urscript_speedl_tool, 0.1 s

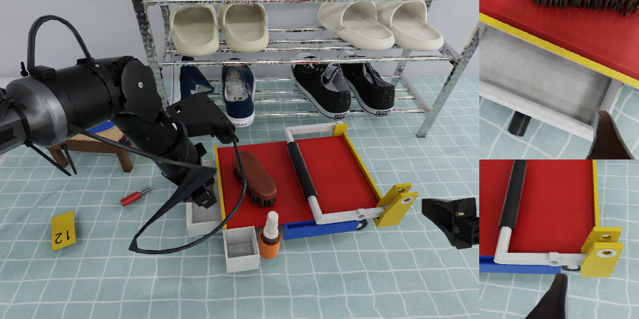R 279 321 227, -19 62 76, 98 6 20, 80. L -63 386 304, 29 95 11, 47 -4 -88, 40. Camera 538, -1 72 69, 100 1 0

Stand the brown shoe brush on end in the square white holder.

speedl(in_tool([0.094, -0.082, 0.068, 0.14, -0.29, -0.11]), a=5) # right
rq_move(60) # right
speedl(in_tool([-0.100, -0.096, 0.022, 0.11, 0.10, -0.11]), a=5) # left
rq_move(152) # left
